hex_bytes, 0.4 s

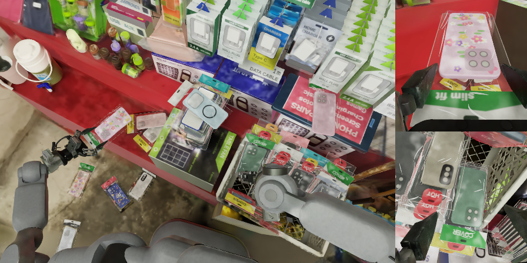R 207 921 166, 9 94 32, -99 10 -1, 88. L -423 1142 373, 68 35 65, 67 6 -74, 82. Camera 1392, 0 95 32, 100 0 0

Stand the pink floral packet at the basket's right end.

7C98567967F97E778D000A5D98E7376CB83693D8C0
